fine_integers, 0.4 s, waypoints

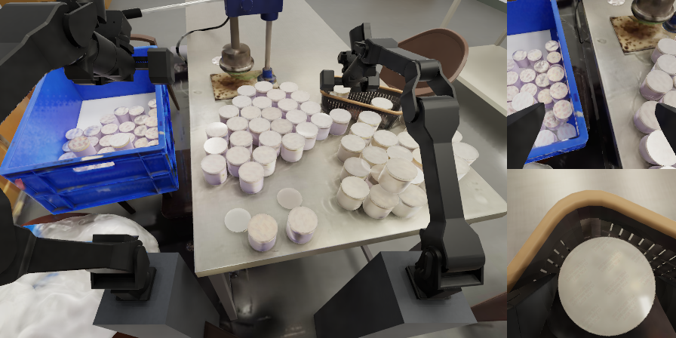R 625 -252 54, 55 3 -83, 0 -100 -3, 76. L 353 301 270, 75 1 -67, 1 -100 -1, 86. Camera -139 55 552, 63 0 -77, 0 -100 -1
62457,-25239,5391,-29779,224,-8997,7583,35342,30114,26991,-28591,-55,-12803,8600

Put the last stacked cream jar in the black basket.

62326,-25242,8032,-29641,221,-9409,7532,35345,30111,27003,-28593,-59,-12834,8600
